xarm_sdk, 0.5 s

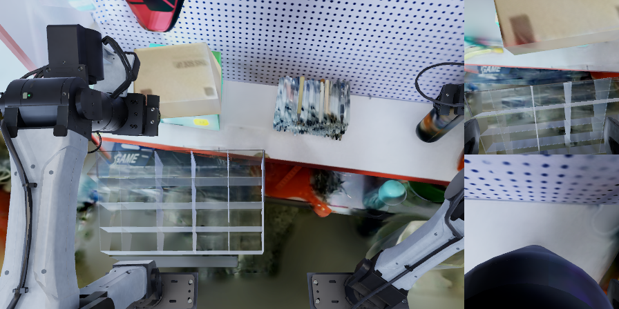R 405 -493 138, 48 -6 -87, -12 -99 0, 97. L 287 226 290, 48 -7 -87, -9 -100 3, 89. Camera -30 34 798, 42 1 -91, 0 -100 -2
right.set_servo_cartesian([405.4, -493.3, 138.4, 179.8, -29.2, -7.0])
right.set_gripper_position(843)
left.set_servo_cartesian([286.9, 225.6, 290.5, 178.3, -29.2, -4.3])
left.set_gripper_position(766)

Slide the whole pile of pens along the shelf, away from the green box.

right.set_servo_cartesian([397.1, -489.4, 154.6, 180.5, -29.0, -7.0])
right.set_gripper_position(850)
left.set_servo_cartesian([310.8, 167.6, 261.8, 178.2, -37.0, -6.5])
left.set_gripper_position(670)
